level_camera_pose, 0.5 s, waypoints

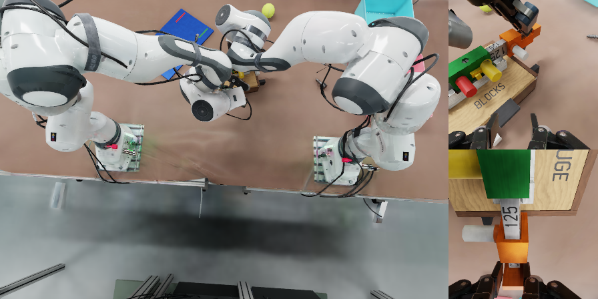R 188 895 616, 55 83 11, -18 -1 98, 26. L 66 894 449, 37 74 56, 84 0 -55, 40. Camera 1035, 0 98 22, 100 0 0
R547724404555583511482499598026 L516724362537574556584500445040

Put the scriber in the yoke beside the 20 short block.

R546723404554583511482499598048
